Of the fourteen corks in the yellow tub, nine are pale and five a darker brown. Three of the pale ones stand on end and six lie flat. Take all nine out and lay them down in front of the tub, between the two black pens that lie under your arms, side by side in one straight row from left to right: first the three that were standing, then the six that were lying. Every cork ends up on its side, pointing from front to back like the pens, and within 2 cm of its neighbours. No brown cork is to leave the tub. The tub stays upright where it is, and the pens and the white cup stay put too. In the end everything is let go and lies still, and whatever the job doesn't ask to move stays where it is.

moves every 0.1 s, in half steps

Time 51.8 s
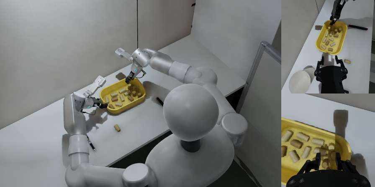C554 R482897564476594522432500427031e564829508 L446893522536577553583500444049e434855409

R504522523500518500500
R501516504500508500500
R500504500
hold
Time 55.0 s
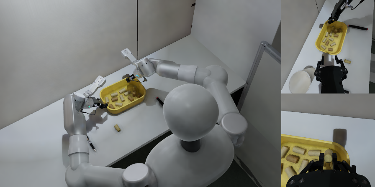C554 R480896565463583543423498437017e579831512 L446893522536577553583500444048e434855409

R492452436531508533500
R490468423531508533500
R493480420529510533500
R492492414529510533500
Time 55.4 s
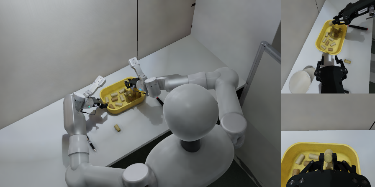C554 R478887553449557564419493443017e590836513 L446893522536577553583500444048e434855409

R496502414527508531500
R496510412527508531500e486564488
R494508412529510531500e468570483
R490524387514504516500
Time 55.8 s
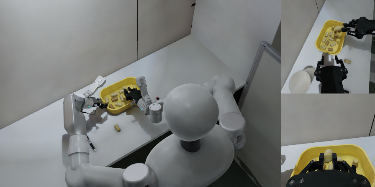C554 R478887536445530578416486447017e588849509 L446893522536577553583500444048e434855409

R486528372
R483532378
R488554387e520738339
R500600409490508498500e515682346
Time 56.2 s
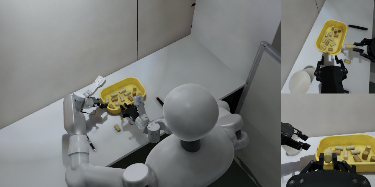C554 R473892514443527577418487444017e585875494 L446893522536577553583500444048e434855409

R500628423488506496500e501608379
R495606457494502497500
R495578483
R495546493e505526458
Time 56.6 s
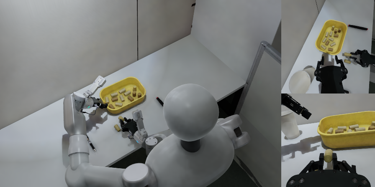C554 R472910506444529578417486446017e585888479 L446893522536577553583500444048e434855409

R497528493e507526457
R502516498
R502506502
hold
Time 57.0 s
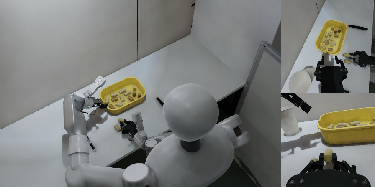C554 R472913506444530577417486446017e586891475 L446893522536577553583500444048e434855409

hold
R502508490498492500500
R503518482498484500500
R511524482500490498500
R511522480e520518467
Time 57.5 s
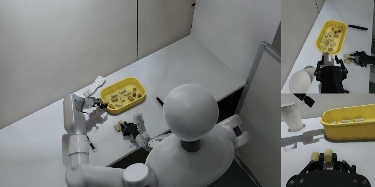C554 R473915503439530573421486440017e590891476 L446893522536577553583500444048e434855409

R507518483500500500514e515520460
R508520489496502499508
R505510497
hold
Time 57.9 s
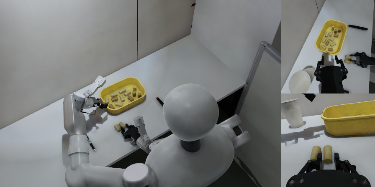C554 R474918501439531573421486440026e592893471 L446893522536577553583500444048e434855409

R504490499
R507480497
R514452498498492489500e525502496
R524432502495482479500e534498505
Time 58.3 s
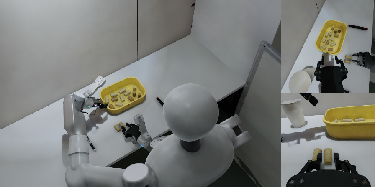C554 R476912500438536570423490437026e594893472 L446893522536577553583500444048e434855409

R529424523494476473500
R528430543493472467500
R523436571496472465500
R517448582498472465500e496460560
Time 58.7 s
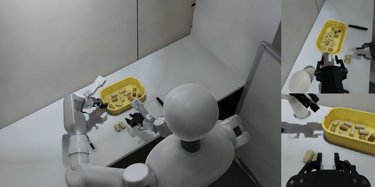C554 R481901508437557553438505422026e598886482 L446893522536577553583500444048e434855409

R516464592498472465500e491448569
R515476594496472465500
R516482602498474463500
R513488597496472463500
